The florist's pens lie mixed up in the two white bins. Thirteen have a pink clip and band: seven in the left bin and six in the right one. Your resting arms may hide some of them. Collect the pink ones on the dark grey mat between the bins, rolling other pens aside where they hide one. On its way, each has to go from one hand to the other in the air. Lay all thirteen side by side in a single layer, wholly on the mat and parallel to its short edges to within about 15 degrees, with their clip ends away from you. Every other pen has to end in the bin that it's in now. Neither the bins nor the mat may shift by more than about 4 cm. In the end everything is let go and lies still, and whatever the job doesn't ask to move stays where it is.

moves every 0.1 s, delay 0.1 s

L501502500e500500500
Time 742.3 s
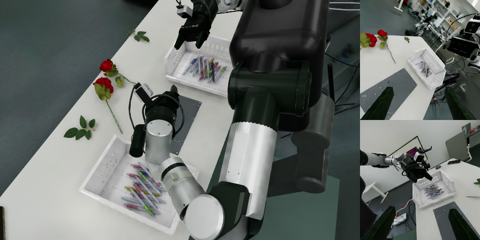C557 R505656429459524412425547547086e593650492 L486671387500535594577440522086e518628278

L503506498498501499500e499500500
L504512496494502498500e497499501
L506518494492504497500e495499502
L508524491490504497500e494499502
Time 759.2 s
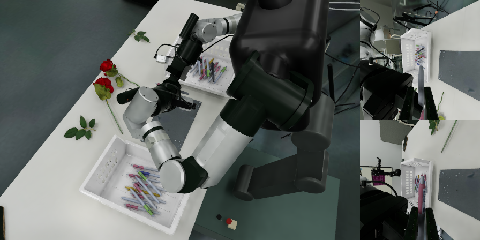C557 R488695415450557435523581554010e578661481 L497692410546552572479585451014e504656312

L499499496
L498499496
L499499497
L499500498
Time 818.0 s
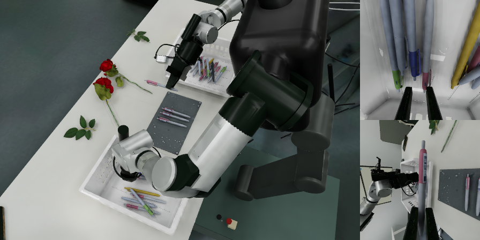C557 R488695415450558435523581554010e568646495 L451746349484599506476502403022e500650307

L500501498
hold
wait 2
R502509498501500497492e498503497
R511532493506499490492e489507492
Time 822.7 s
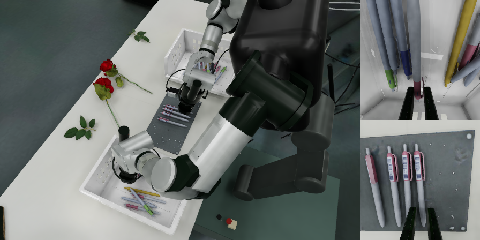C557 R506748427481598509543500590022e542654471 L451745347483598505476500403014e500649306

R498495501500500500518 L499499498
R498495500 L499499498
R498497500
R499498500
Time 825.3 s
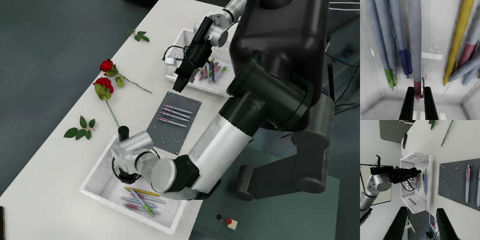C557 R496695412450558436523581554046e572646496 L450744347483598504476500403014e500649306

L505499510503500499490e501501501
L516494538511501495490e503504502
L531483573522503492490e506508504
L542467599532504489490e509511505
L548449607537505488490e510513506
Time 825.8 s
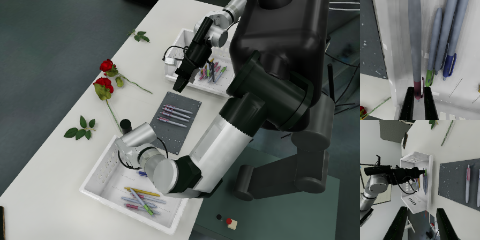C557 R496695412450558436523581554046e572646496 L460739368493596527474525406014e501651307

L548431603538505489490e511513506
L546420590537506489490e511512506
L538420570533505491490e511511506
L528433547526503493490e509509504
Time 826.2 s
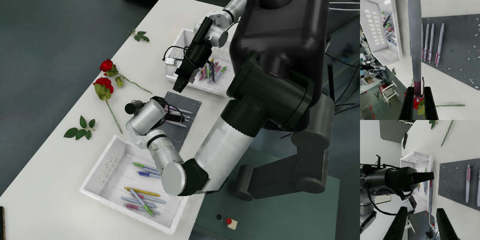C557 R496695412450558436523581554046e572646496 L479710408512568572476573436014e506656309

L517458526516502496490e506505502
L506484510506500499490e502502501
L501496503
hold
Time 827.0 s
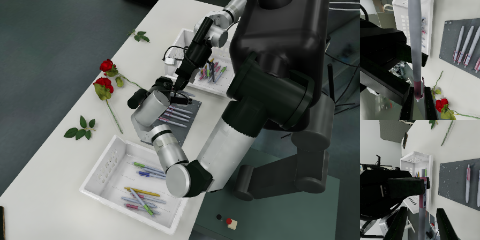C557 R496695412450558436523581554039e572646496 L485695417516552584479585452014e508658309

R501501501500500500468
R500500501500500500484
R500500500500500500492
R500500500500500500492
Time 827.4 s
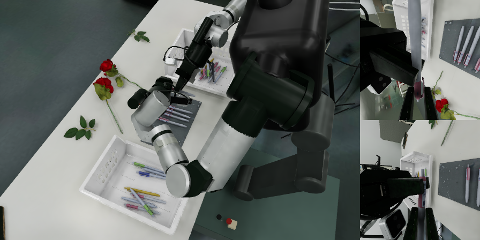C557 R497695412450558436523581554010e573646496 L485695417516552584479585452014e508658309

R500500500500500500492
L500500500500500500514
L500500500500500500509
L499499498500500500506
L499498497
L498497496
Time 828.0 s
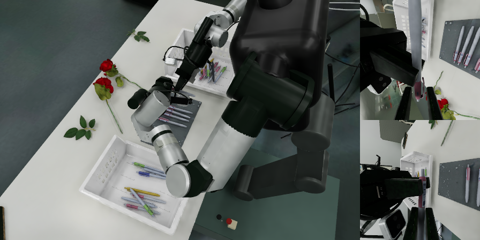C557 R497695412450558436523581554010e573646496 L485695417516552584479585452023e508657309

L498497496
L498498497
L499498497
L499498496
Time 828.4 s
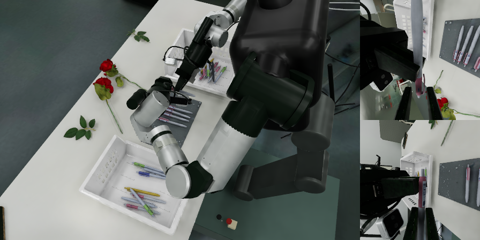C557 R497695412450558436523581554010e573646496 L485694416516552584479585452023e508657308

L499498496
L499499497
L499498497499501500494
L499498497499501500494
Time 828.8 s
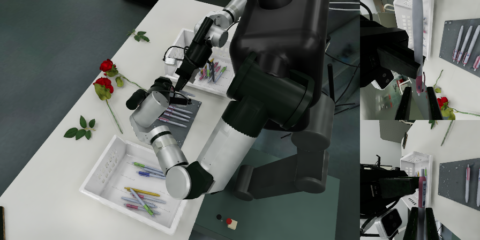C557 R497695412450558436523581554010e573646496 L485693415516552584479585452022e508656308

L497497497
L498497497
L498497497
L499498498
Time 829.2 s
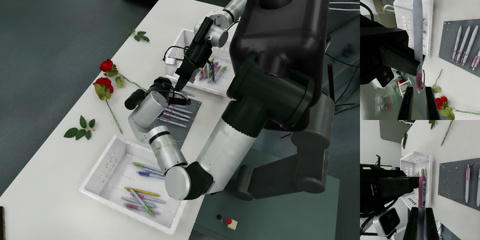C557 R497695412450558436523581554010e573646496 L484692415517552584479585451018e507656307

L499499498
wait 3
L500504495498502502500e499498498
L501516486493508508500e496495497
L501531472485515516500e491490495
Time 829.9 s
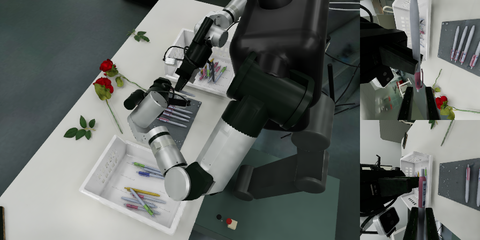C557 R497695412450558436523581554010e573646496 L484694413518555582475583450018e506655306

L497541456479521521500e487485493
L491545440475527523500e485481492
L482544426471530523500e484479492
L475537416468530522500e484477492
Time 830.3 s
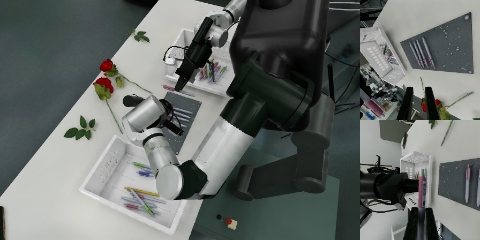C557 R497695412450558436523581554010e573646496 L482711391520583552434550445018e502649303

L470525412468529518500e485476492
L468513414469527514500e487478493
L469503424473522510500e490480494
L476497442479516506500e493485495
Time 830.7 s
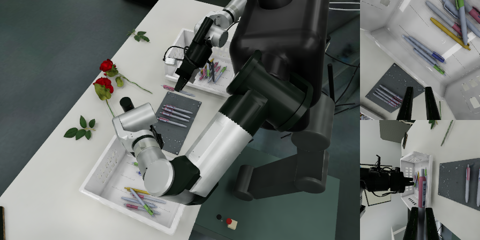C557 R497695412450558436523581554010e573646496 L471721355509600503406509467018e496640300

L485496465487509504500e496491497
L494498487496503502500e499496498
L498499497
hold
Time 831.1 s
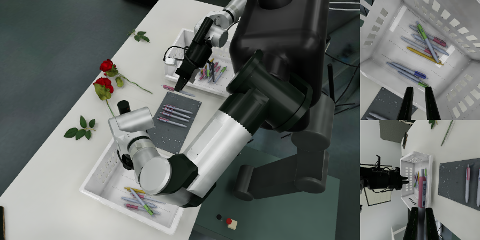C557 R497695412450558436523581554010e573646496 L465720343503599486403500477018e495636299

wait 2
L498501500500499500500e499501502
L494505498499497499500e498504505
L489511497498494499500e497507509
L485515495498491499500e497509513
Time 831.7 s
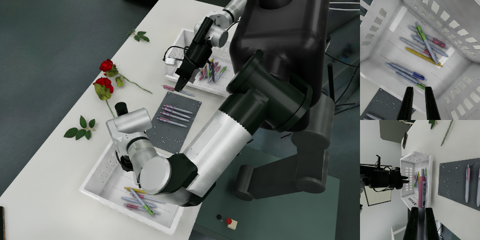C557 R497695412450558436523581554010e573646496 L464721342504599486404500474018e494637300

L484519493497489499500e496511516
L484522491497487499500e496512519
L485524490496487498500e496513521
L488524487495487497500e496513524
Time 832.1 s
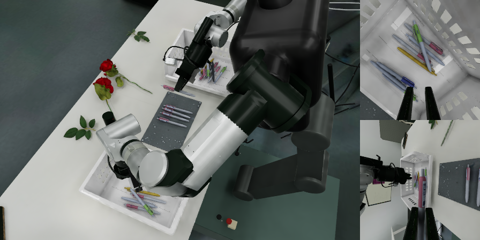C557 R497695412450558436523581554010e573646496 L458728338508598483408501460018e493641305

L492523488495487497500e496512524
L496521487495487497500e497510523
L500519488495488497500e497509522
L503516490496490497500e498508521
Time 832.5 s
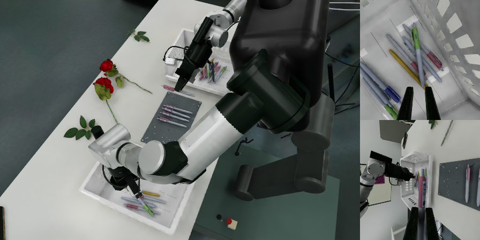C557 R497695412450558436523581554010e573646496 L455739331517596478419501441018e492646316

L504513492496492498500e499506518
L503509494497494498500e499504514
L502505498498497499500e499502510
Le499501504
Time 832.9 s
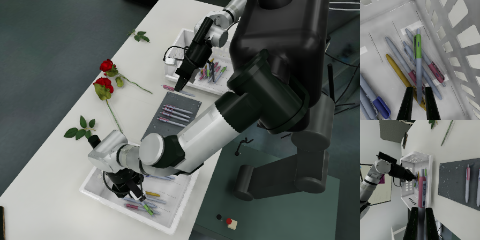C557 R497695412450558436523581554010e573646496 L456744328523594475426500433018e491649322

hold
hold
hold
hold
hold
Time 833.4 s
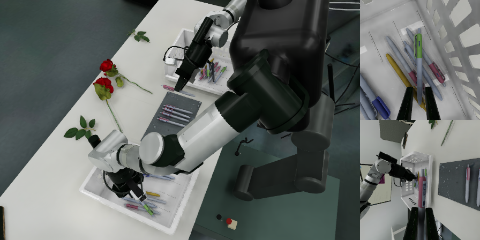C557 R497695412450558436523581554010e572646496 L456744328523594475426500432018e491649323

R500508501502500498492e496501499
R499531504508499494492e488506494
R500558509516499489492e479512486
R503576515524499485492e471516479
R506582521529498483492e465517473
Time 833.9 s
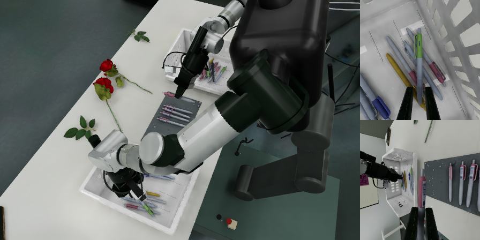C557 R497712415458574447532566568010e566649492 L456744328523594475426500432018e491649323

R506576528533497485492e462515469
R504562534534497488492e463511468
R500544536532497491492e467507470
R496527532527498495492e474504475
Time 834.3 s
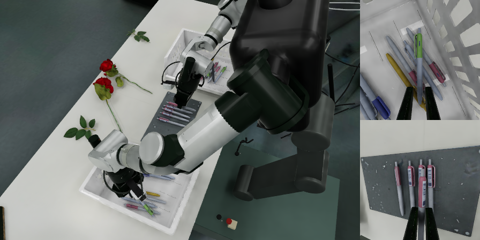C557 R500742429478597488539520590010e553654481 L456744328523594475426500432018e491649323

R495512520517499498492e484501484
R497503507506499500492e494500494
R498500502
hold
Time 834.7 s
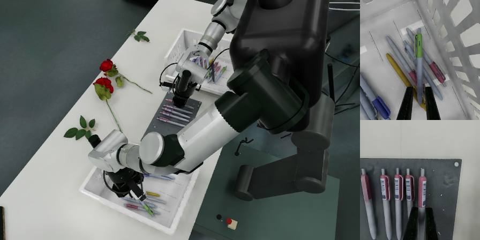C557 R499747436481598508538500593010e547655474 L456744328523594475426500432018e491649323

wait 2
R501502502
R503503502
R503505502 L500504500
R502506501 L500507500
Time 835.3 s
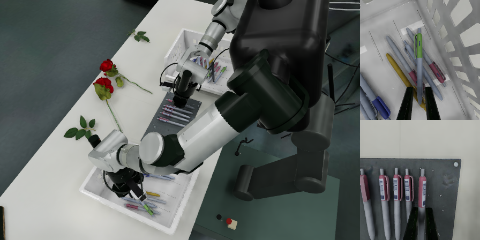C557 R499747436480598508538500593010e547655475 L456744328523594475426500432018e491649324

R501506500 L500508500
R501506500 L499507499
R501504500 L500505499
R501502500500500499514 L500502499500500500482
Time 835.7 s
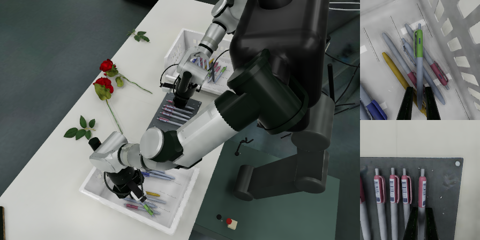C557 R499749437480598508538500593010e547656474 L456747328523594475427500432018e491650327

R501501499500500499506 L500500500500500500482
L500500500500500500491
L500500500500500500491
L500500500500500500491
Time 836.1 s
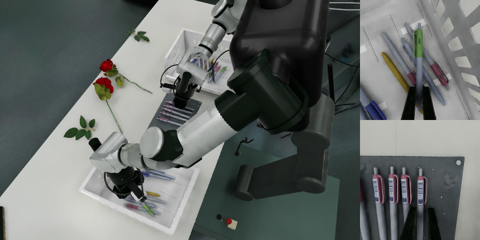C557 R500750436481598508538500593016e547656474 L456748328523594475427500432009e491650328

hold
hold
R500497500 L500494499
R500494500 L500488499
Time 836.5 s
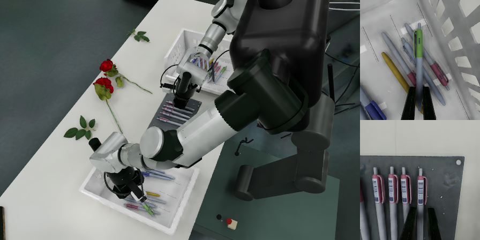C557 R500750436481598508538500593016e547656474 L456747328523594475427500432009e491650327

R499491500 L500485497
R499493500 L501490498
R499496500500500501531 L500496498
R500497500500500501531 L501499498
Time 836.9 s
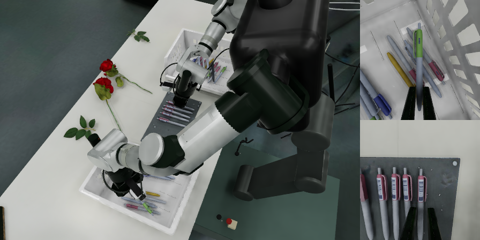C557 R500747436481598508538500593022e547655475 L456743328523594475426500432009e491648322

R500496500500500500518 L501499498
R500496500 L501499498
R499497500 L501500498
L501500498
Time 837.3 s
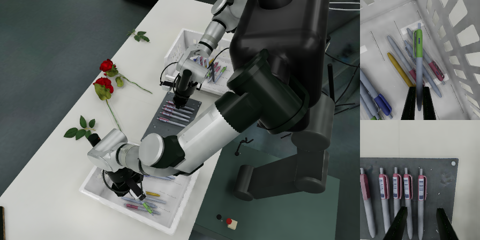C557 R500746436481598508538500592046e547655475 L456743328523594475426500432009e491648322

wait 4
L502501502500498500491e500501501
L508503507500494500491e503503499
L515505514501489500491e506505497
L521506520501485500491e508507495
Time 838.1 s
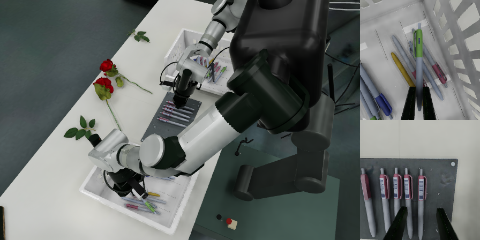C557 R500746436481598508538500593046e547655475 L458743330524594477432499427009e492649321

L525505521501483499491e510508494
L525505522501483499491e510509494
L523503519500484499491e510508495
L519502516500488499491e508506495
